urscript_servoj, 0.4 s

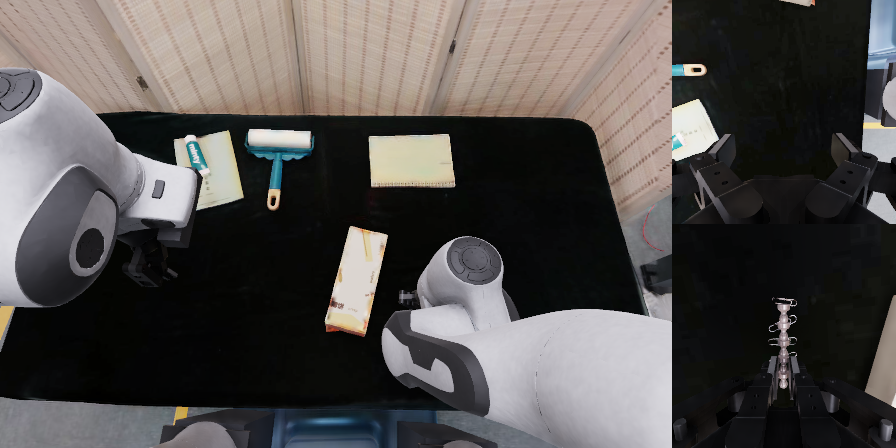R joints -2 -4 17 -170 2 165 151, 313 -173 60, 0 -1 -100, 5 100 -1, 10. L joints 0 -42 0 -152 -1 112 46, 332 250 323, 1 -1 -100, -100 0 -1, 85. Camera 153 -5 869, 38 3 -92, 6 -100 -1
servoj([-0.0369, -0.0770, 0.2967, -2.9606, 0.0400, 2.8849, 2.6295]) # right
rq_move(225) # right
servoj([0.0065, -0.7261, 0.0072, -2.6585, -0.0122, 1.9470, 0.7971]) # left
rq_move(0) # left

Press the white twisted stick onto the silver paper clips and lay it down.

servoj([-0.0703, 0.0409, 0.2883, -2.9390, -0.0648, 2.9748, 2.6911]) # right
rq_move(255) # right
